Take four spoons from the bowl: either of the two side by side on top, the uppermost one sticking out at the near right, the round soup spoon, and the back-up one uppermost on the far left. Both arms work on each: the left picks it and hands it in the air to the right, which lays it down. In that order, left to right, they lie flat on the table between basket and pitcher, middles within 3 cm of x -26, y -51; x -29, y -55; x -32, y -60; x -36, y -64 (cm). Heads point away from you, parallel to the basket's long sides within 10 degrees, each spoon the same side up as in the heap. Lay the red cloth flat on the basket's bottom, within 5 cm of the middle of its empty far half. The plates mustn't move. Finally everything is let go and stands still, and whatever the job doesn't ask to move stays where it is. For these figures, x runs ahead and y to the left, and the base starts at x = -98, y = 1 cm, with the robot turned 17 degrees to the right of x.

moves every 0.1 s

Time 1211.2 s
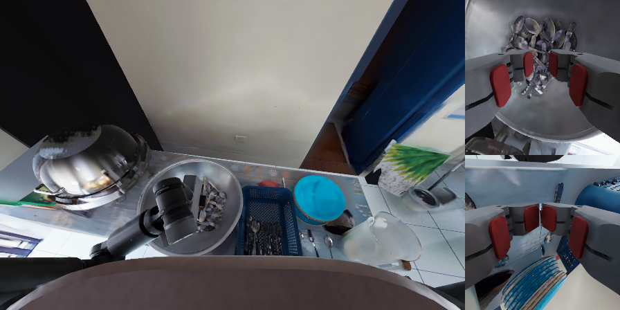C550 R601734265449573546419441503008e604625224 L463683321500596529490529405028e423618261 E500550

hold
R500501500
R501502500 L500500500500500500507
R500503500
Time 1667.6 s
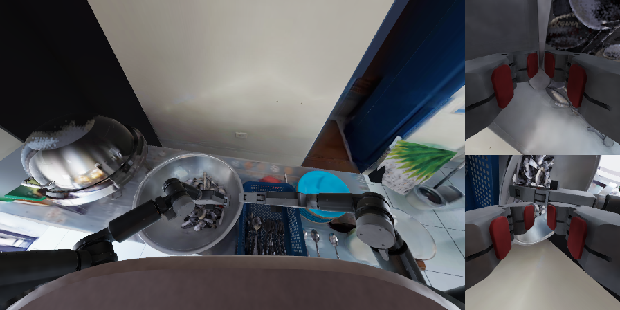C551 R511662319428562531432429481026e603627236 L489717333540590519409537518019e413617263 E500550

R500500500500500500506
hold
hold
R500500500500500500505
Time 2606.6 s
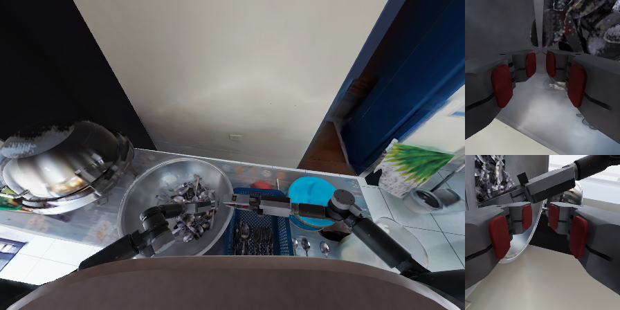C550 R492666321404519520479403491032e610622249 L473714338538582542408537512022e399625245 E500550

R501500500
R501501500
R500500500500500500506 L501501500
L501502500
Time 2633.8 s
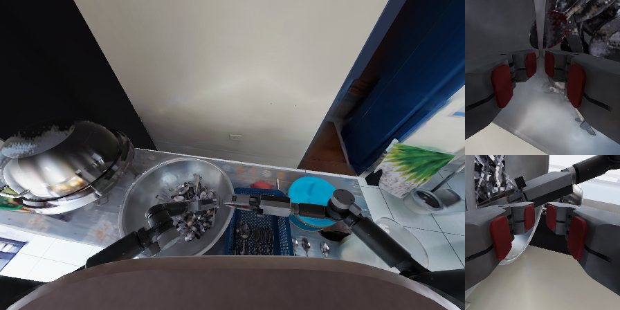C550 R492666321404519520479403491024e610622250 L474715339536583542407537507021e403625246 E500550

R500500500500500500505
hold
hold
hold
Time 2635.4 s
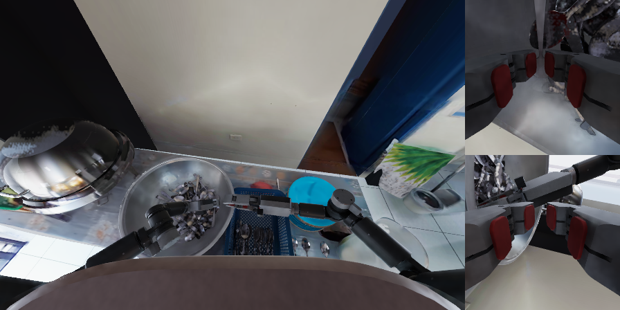C550 R492666321404519520479403491027e610622250 L474715339536583542407537507021e403625246 E500550

hold
hold
hold
hold
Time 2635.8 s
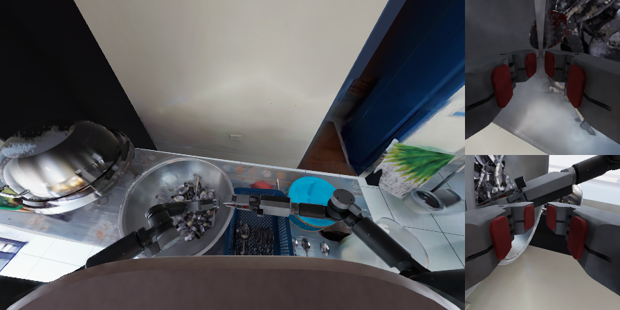C550 R492666321404519520479403491028e610622250 L474715339536583542407537507021e403625246 E500550

R500500500500500500506
hold
L500500500500500500496
R500501500500500500506
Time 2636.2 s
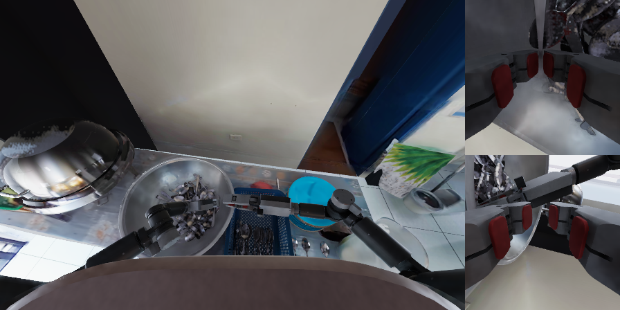C550 R492666321404519520479403491032e610622250 L474715339536583542407537507016e403625246 E500550

hold
L500501500
R500500500500500500506 L500501500500500500496
hold
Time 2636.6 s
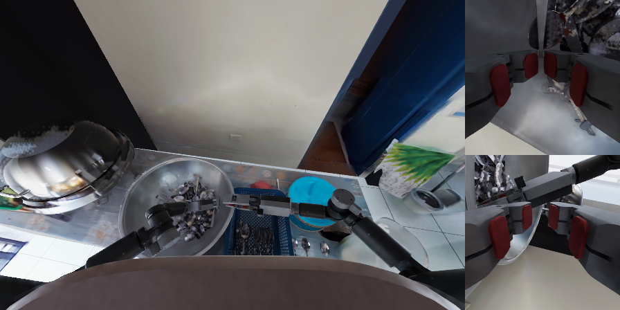C550 R492666321404519520479403491029e610622250 L474716339536583542407537507011e403625246 E500550

hold
L501501501
hold
L500501500
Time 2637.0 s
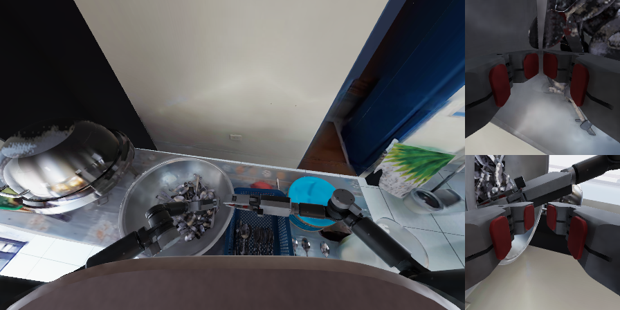C550 R492666321404519520479403491029e610622250 L474716339536583542407537507010e403625246 E500550

hold
hold
hold
hold
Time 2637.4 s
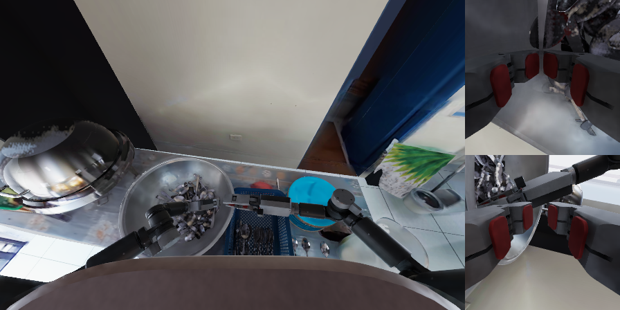C550 R492666321404519520479403491031e610622250 L475715339537583542407537507010e403625246 E500550

hold
hold
hold
R500500500500500500505
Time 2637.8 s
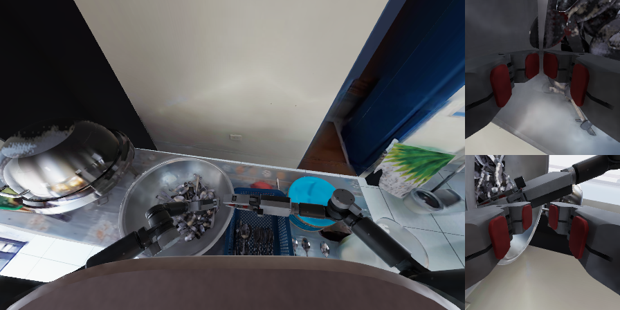C550 R492666321404519520479403491033e610622250 L475715339537583542407537507010e403625246 E500550

hold
hold
R500500500500500500506
hold
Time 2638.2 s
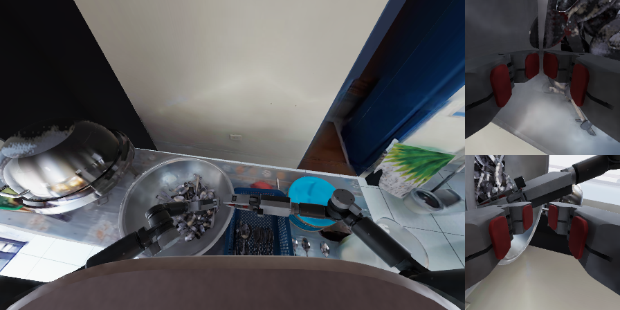C550 R492666321404519520479403491031e610622250 L475715339537583542407537507010e403625246 E500550

hold
R500500500500501500505
hold
hold
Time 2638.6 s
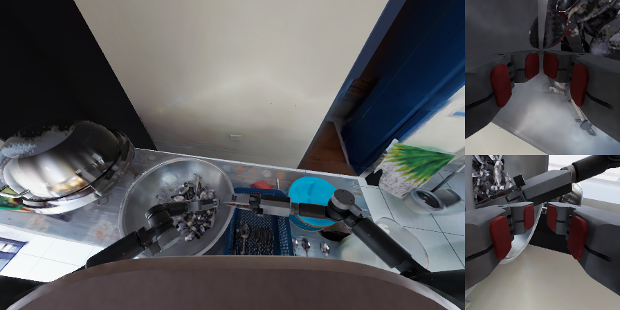C550 R492665322404518521479403491026e610622249 L475715339537583542407537507010e403625246 E500550

hold
R500500500500500500505
hold
hold
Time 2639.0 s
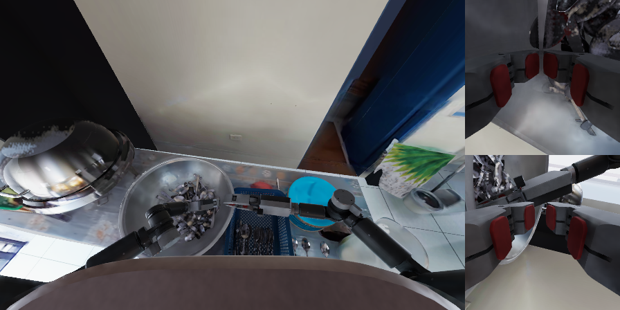C550 R492666321404519520479403491028e610622249 L475715339537583542407537507010e403625246 E500550

R500501500500500500507
hold
hold
R501500500500500500505
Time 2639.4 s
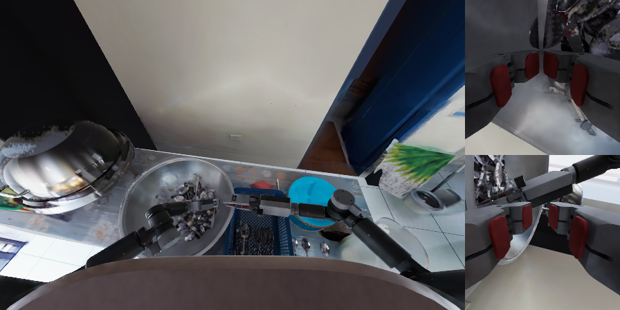C550 R492666321404519520479403491032e610622249 L475715339537583542407537507010e403625246 E500550

hold
hold
hold
R500500500500500500505
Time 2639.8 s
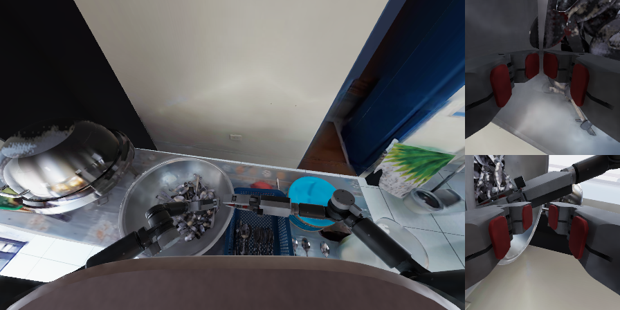C550 R492666321404519520479403491030e610622249 L475715339537583542407537507010e403625246 E500550

hold
hold
R500500500500500500507
hold
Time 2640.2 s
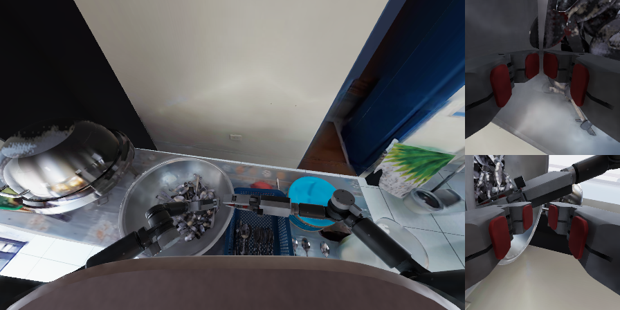C550 R492666321404519520479403491031e610622249 L475715339537583542407537507010e403625246 E500550

hold
R500500500500500500506
hold
hold
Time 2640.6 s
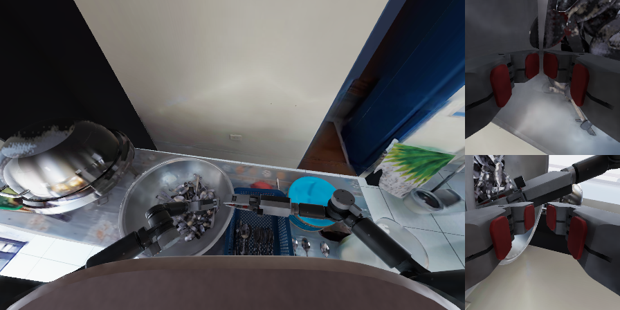C550 R492666321404519520479403491028e610622249 L475715339537583542407537507010e403625246 E500550

hold
hold
hold
hold
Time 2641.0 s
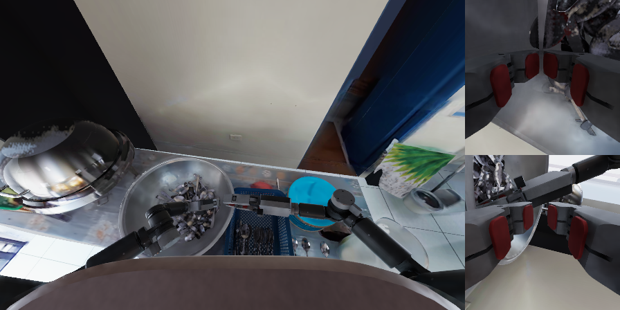C550 R492666321404519520479403491030e610622249 L475715339537583542407537507010e403625246 E500550

R500500500500500500505
hold
hold
R500500500500500500506
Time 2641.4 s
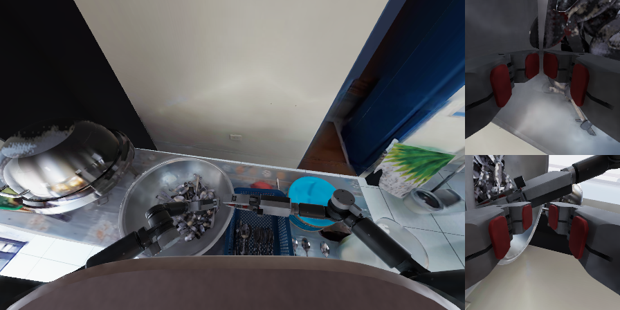C550 R492666321404519520479403491031e610622249 L475715339537583542407537507010e403625246 E500550

hold
hold
R501501500500500500507
L500498501502500500500
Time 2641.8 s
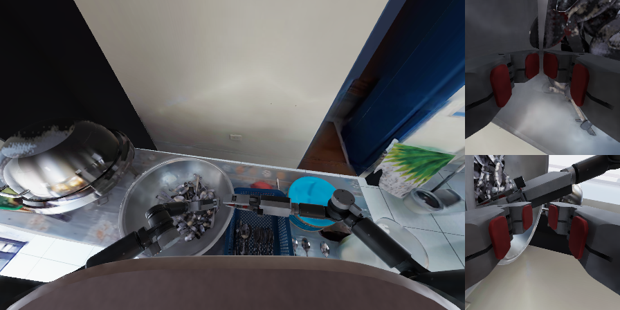C550 R492666321404519520479403491032e610622249 L475715339537583542407537507010e403625246 E500550

L500496501503500500500
L500497498503500500500
L500496497504500499500
L499496495504500499500
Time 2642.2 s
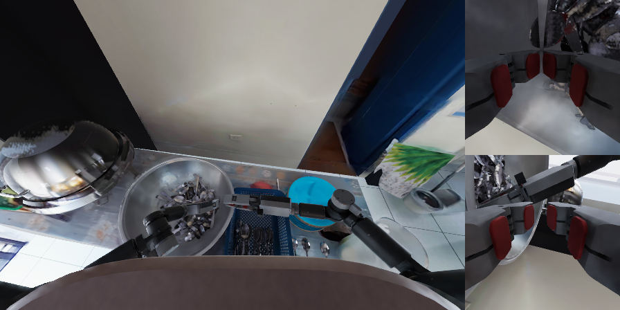C550 R492666321404519520479403491027e610622249 L474714339537581546408537509010e402625242 E500550

L498496493504500500500
L499494495505500500500
L499493496506500500500
L500500500500500500500
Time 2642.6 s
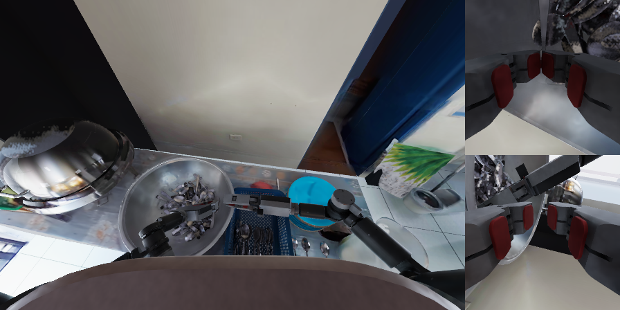C550 R492666321404519520479403491031e610622249 L474712337537577551408537511010e401626234 E500550

L500500500500500500500
L500495503
hold
R500500500500500500506
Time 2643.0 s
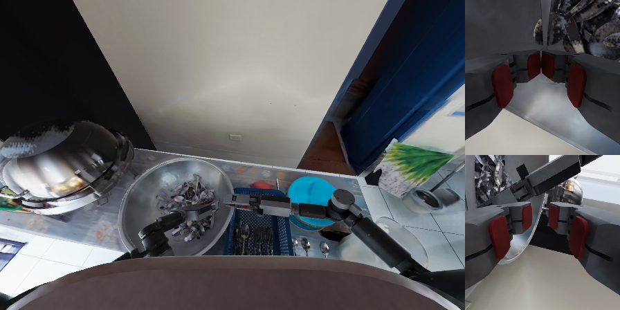C550 R492666321404519520479403491031e610622249 L474711337537577552408537512010e401626234 E500550

hold
hold
R500500500500500500507
hold
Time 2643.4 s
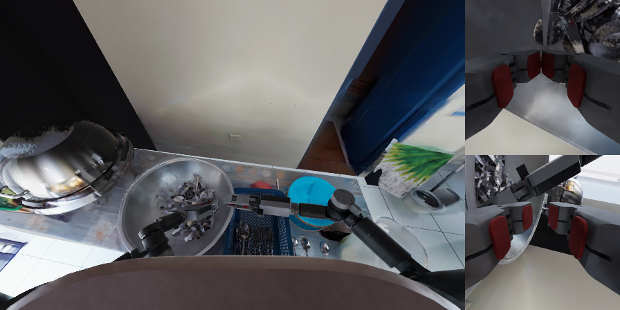C550 R492666321404519520479403491028e610622249 L474711337537577552408537512010e401626234 E500550

hold
R500500500500500500505
hold
hold
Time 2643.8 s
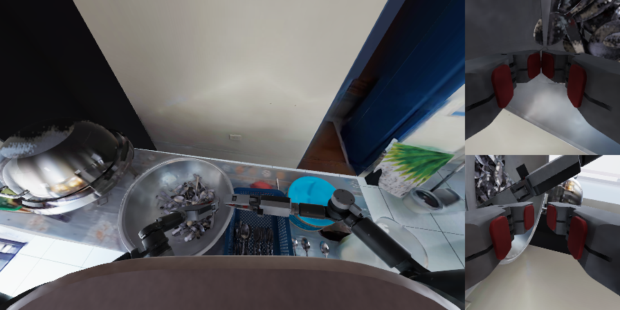C550 R492666321404519520479403491026e610622249 L474711337537577552408537512010e401626234 E500550

hold
hold
hold
hold
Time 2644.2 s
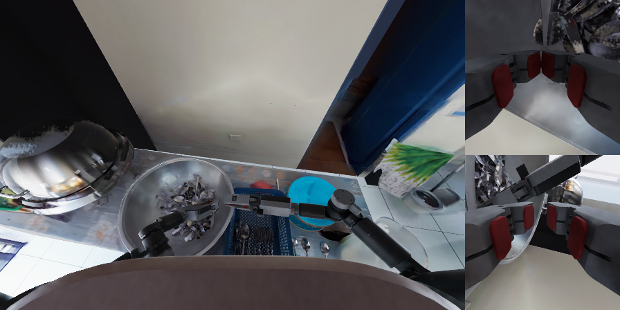C550 R492666321404519520479403491026e610622249 L474711337537577552408537512010e401626234 E500550

R500500500500500500506
hold
hold
R500500500500500500506
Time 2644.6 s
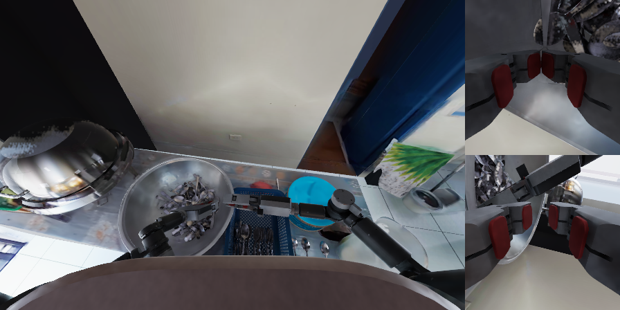C550 R492666321404519520479403491033e610622249 L474711337537577552408537512010e401626234 E500550

hold
hold
R500500500500500500506
hold
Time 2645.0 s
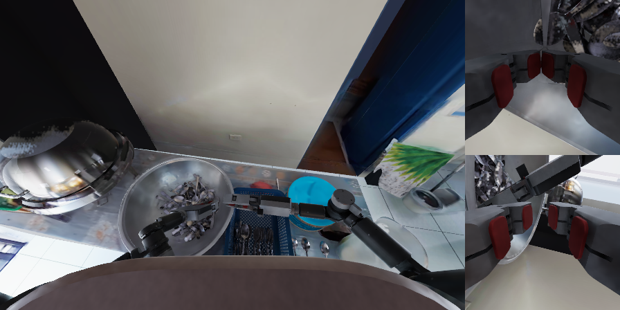C550 R492666321404519520479403491032e610622249 L474711337537577552408537512010e401626234 E500550

hold
R500500500500500500506
hold
hold
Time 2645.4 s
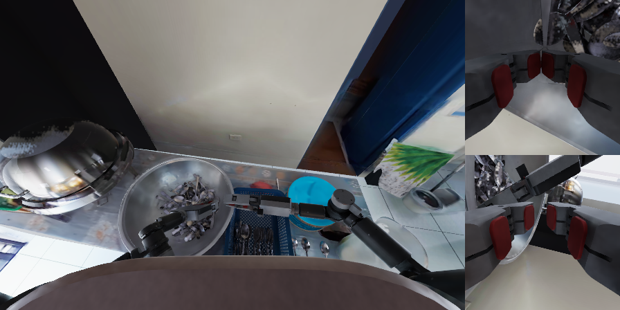C550 R492666321404519520479403491028e610622249 L474711337537577552408537512010e401626234 E500550

hold
hold
hold
hold
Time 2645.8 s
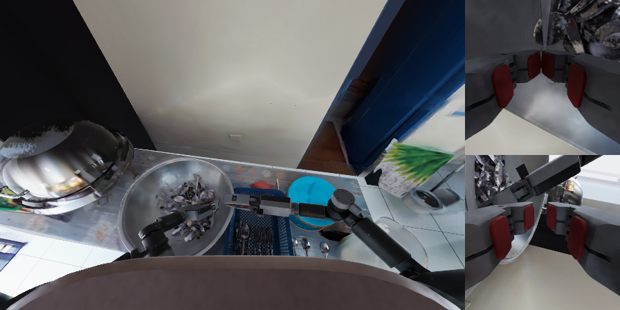C550 R492666321404519520479403491029e610622249 L474711337537577552408537512010e401626234 E500550

R500500500500500500506
hold
hold
R500500500500500500506
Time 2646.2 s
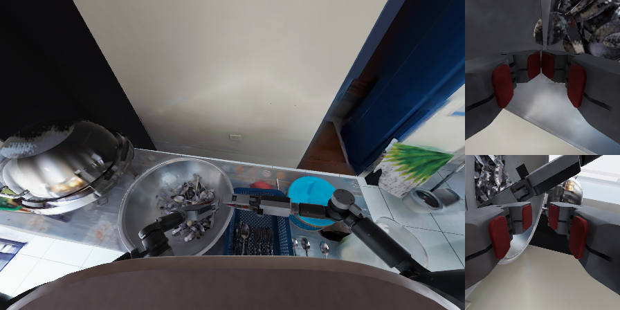C550 R492666321404519520479403491032e610622249 L474711337537577552408537512010e401626234 E500550

hold
hold
hold
hold
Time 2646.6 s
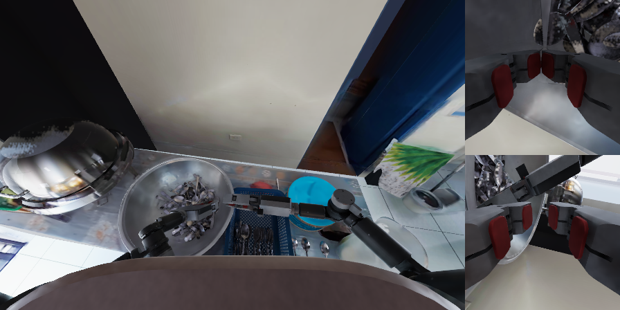C550 R492666321404519520479403491032e610622249 L474711337537577552408537512010e401626234 E500550

L498497499494502501540
L496494497487503502540
R500500500500500500507 L497489500486503502526
L497489500487504501512
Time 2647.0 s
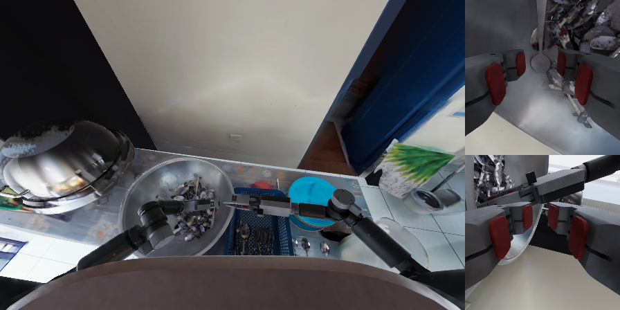C550 R492666321404519520479403491031e610622249 L472710335536585538407536509058e399625246 E500550

L497489502487504501500
R500500500500500500506 L495490501486503502500
L498493503493501501500
L500496503499500500507
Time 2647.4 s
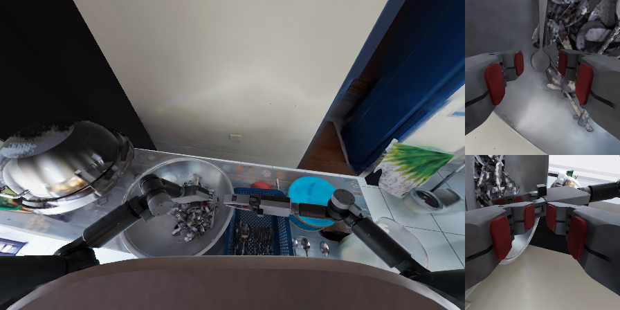C550 R492666321404519520479403491028e610622249 L470706336536591522407536506062e400618263 E500550

hold
hold
L501500500500500500507
hold
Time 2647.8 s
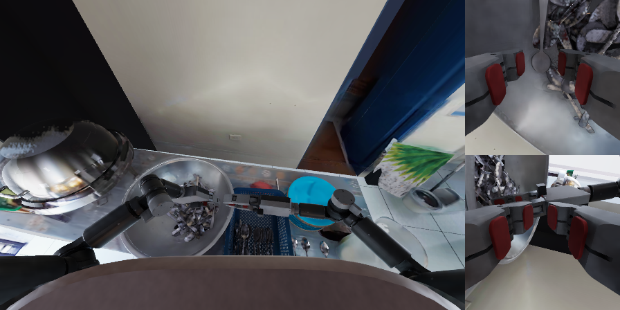C550 R492666321404519520479403491031e610622249 L470706335536591522407536506058e400619263 E500550

hold
L500500500500500500507
hold
R500501500500500500506
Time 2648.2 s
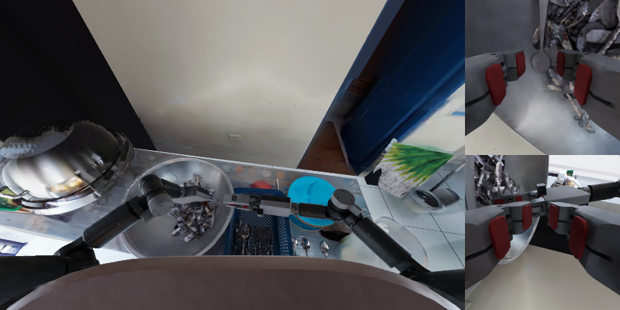C550 R492666321404519520479403491032e610622249 L470706335536591522407535506057e400619263 E500550

L500500500500500500505
hold
R500500500500500500505
L500500500500500500505
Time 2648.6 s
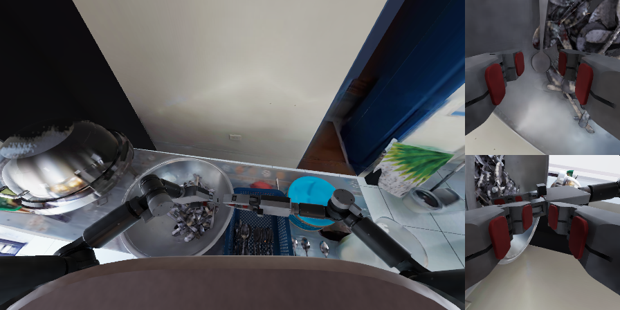C550 R492666321404519520479403491032e610622250 L470706335536591522407535506062e400619263 E500550

hold
hold
R500500500500500500505 L500500500500500500505
hold
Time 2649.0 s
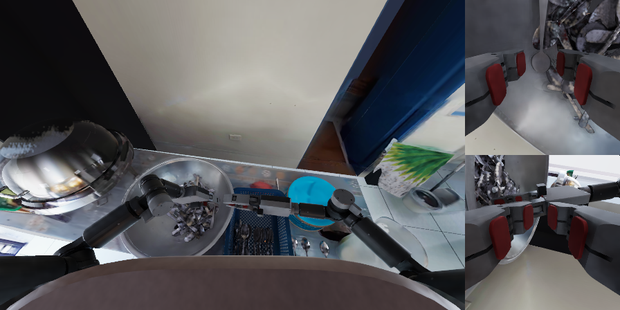C550 R492666321404519520479403491029e610622250 L470706335536591522407535506057e400619263 E500550

hold
R500500500500500500505 L500500500500500500505
hold
hold
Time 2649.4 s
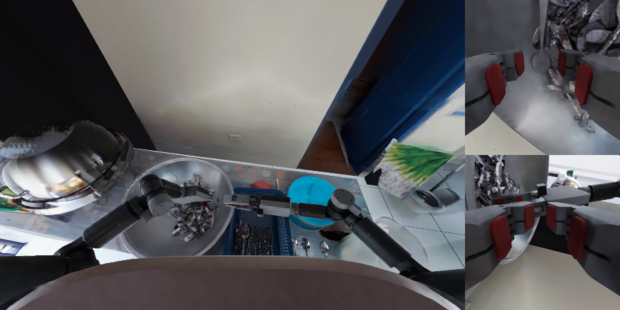C550 R492666321404519520479403491029e610622250 L470706335536591522407535506062e400619263 E500550

R500500500500500500506
hold
L500501500500500500505
hold
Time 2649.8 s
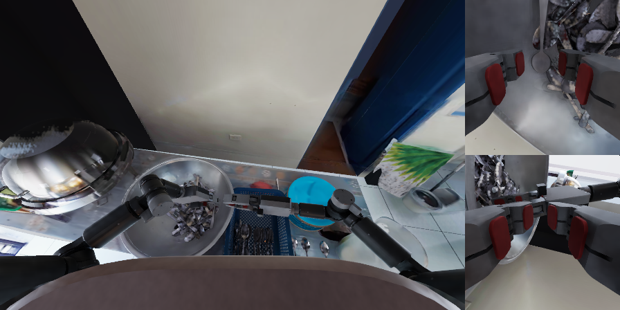C550 R492666321404519520479403491031e610622250 L470706335536591522407535506059e400619263 E500550

hold
L500500500500500500506
hold
hold
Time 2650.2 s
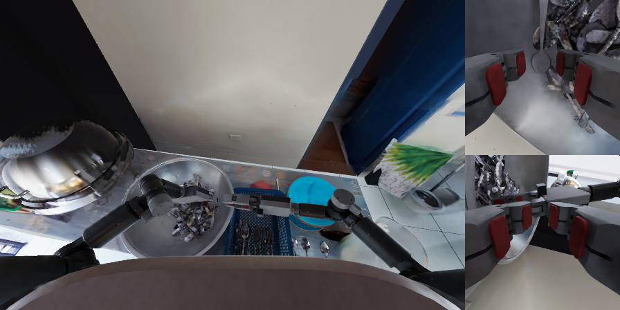C550 R492666321404519520479403491031e610622250 L470706335536591522407535506060e400619263 E500550

L500500500500500500507
hold
R500500500500500500506
L500500500500500500506
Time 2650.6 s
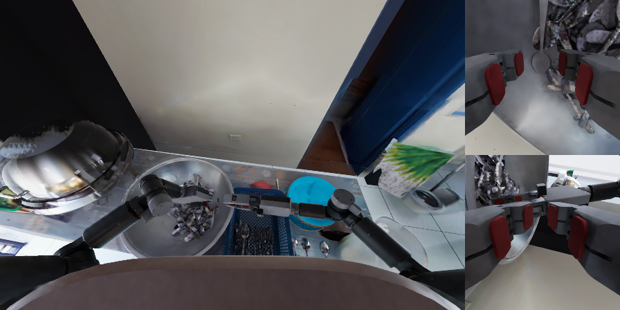C550 R492666321404519520479403491027e610622250 L470706335536591522407535506061e400619263 E500550

hold
R500500500500500500506
L500500500500500500506
hold
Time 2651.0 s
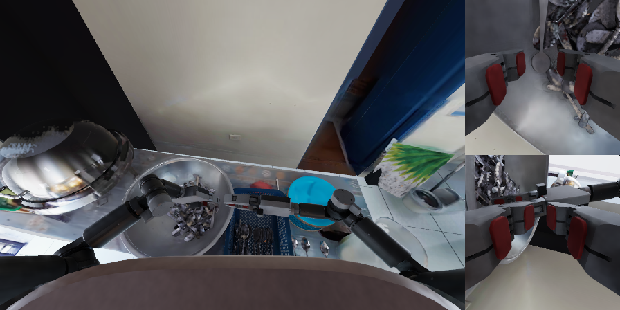C550 R492666321404519520479403491028e610622250 L470706335536591522407536506059e400619263 E500550

hold
L500500500500500500505
hold
hold
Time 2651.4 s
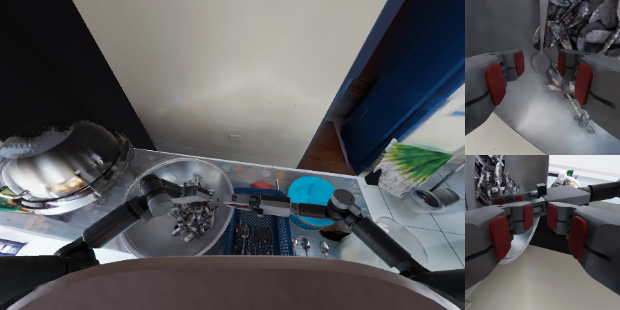C550 R492666321404519520479403491031e610622250 L470706335536591522407536506061e400619263 E500550

R500500500500500500505
hold
L500501500500500500505
R500500500500500500506
